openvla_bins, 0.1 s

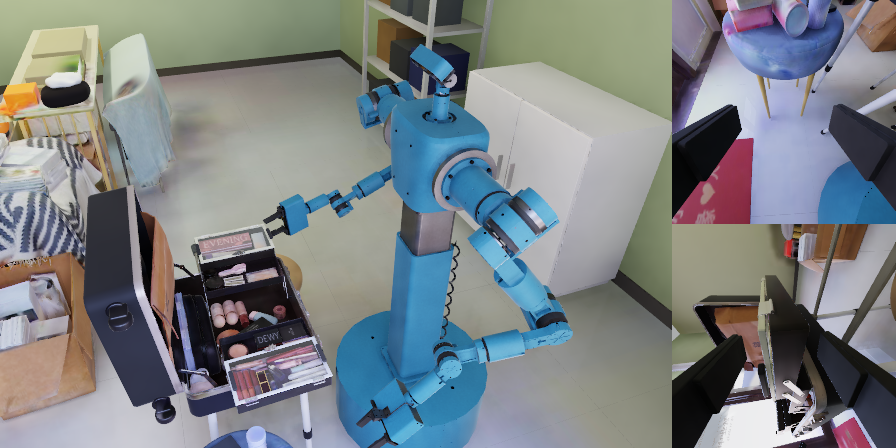R -252 14 1992, -81 43 -39, 11 77 63, 60. L 83 567 1420, -71 67 21, -28 -54 79, 72. Base. Camera 1284, 0 -83 -56

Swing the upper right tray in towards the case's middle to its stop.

127 128 128 128 128 128 214 128 128 128 128 128 128 255 128 128 128
